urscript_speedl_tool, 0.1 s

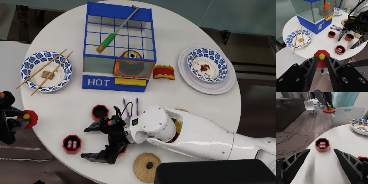R -10 809 307, -84 55 2, 2 0 100, 69. L -183 731 341, 50 72 48, 69 1 -72, 16. Camera 856, 16 83 53, 98 -19 0

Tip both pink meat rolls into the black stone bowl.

speedl(in_tool([0.000, 0.000, 0.000, 0.00, 0.00, 0.00]), a=5) # right
rq_move(1) # right
speedl(in_tool([0.000, 0.000, 0.000, 0.00, 0.00, 0.00]), a=5) # left
rq_move(255) # left
